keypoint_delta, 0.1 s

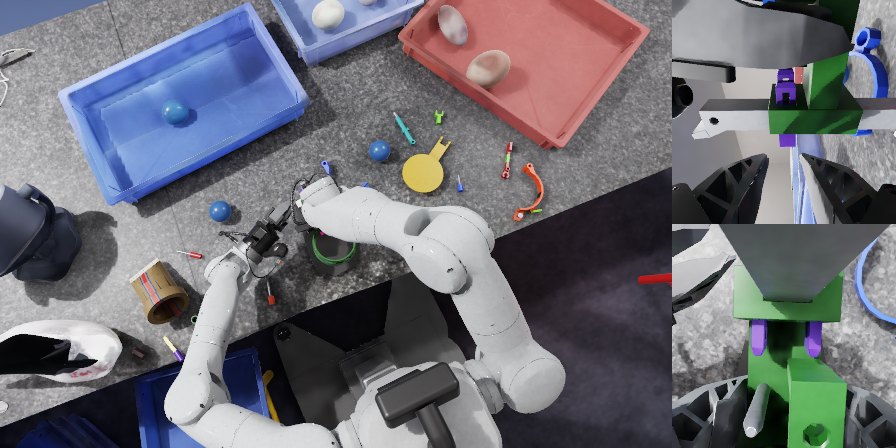R -35 1123 289, -8 99 13, 87 0 50, 44. L -114 1099 338, 62 -1 78, -1 100 1, 23. Camera 1257, 0 97 24, 100 0 0

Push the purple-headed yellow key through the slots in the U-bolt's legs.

R500500500538500522462500478 L498501495500504500500495500
